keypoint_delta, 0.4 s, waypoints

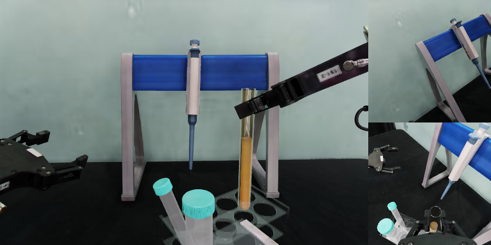R 87 69 302, -71 50 49, 57 0 82, 18. L -186 141 324, 33 7 94, 86 38 -33, 69. Camera 275, 0 29 96, 100 0 0

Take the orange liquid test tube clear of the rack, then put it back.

R482514511522523506502523477
